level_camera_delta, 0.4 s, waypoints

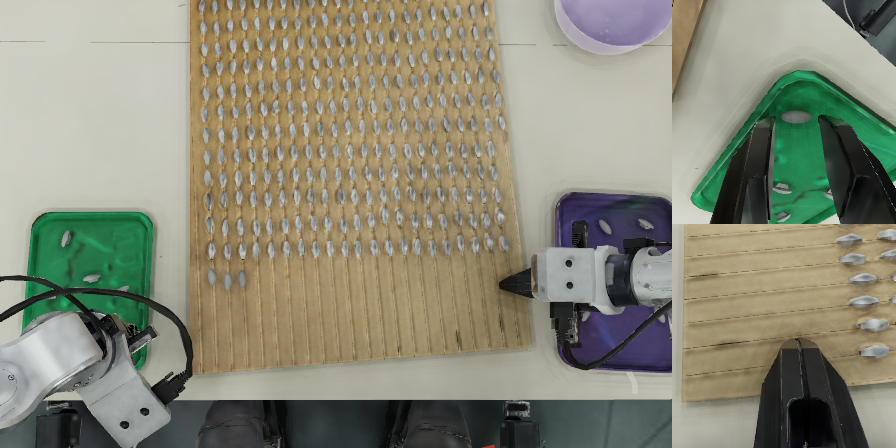R 193 704 94, -72 69 4, 3 -3 100, 0. L -207 699 31, -5 100 5, -83 -1 -56, 24. Camera 721, 1 98 22, 100 -1 0

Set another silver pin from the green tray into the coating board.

R502509494496501498500 L500506500500500500499
